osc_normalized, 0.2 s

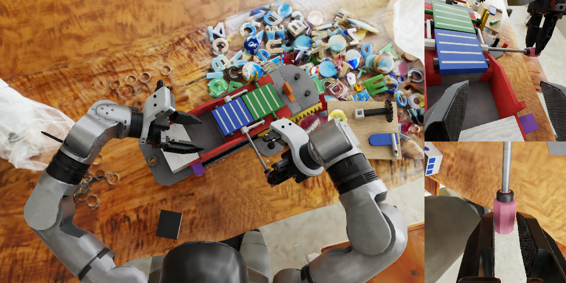R 218 -122 108, -25 43 -86, 43 -75 -50, 18. L 292 32 153, -3 -93 -36, -90 -13 41, 61. Camera 117 -2 846, 23 1 -97, 4 -100 0

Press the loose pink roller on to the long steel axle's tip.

[0.020, 0.011, 0.000, 0.000, 0.000, 0.000, 1.00, 0.001, -0.003, -0.001, 0.000, 0.000, 0.000, -0.46]
